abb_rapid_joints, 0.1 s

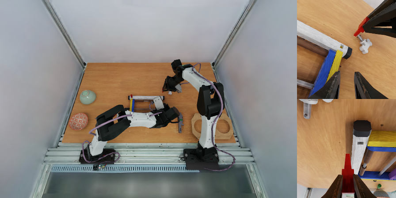R joints 16 121 100 -56 -26 109, 417 -106 98, 5 48 -87, -100 2 -5, 13. L joints -67 120 73 -4 -51 -76, 307 -88 87, 87 -8 -48, 19 -86 48, 19. Camera -107 4 858, 51 0 -86, 0 -100 0
T_ROB_R: MoveAbsJ [16.5,121.4,99.9,-56.2,-26.4,108.9], vmax, fine, tool0;
T_ROB_R: g_MoveTo 13.3;
T_ROB_L: MoveAbsJ [-67.1,119.7,73.5,-3.8,-50.9,-75.8], vmax, fine, tool0;
T_ROB_L: g_MoveTo 19.0;

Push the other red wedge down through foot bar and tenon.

T_ROB_R: MoveAbsJ [17.5,121.5,98.4,-56.6,-28.5,109.9], vmax, fine, tool0;
T_ROB_R: g_MoveTo 0.0;
T_ROB_L: g_MoveTo 18.4;
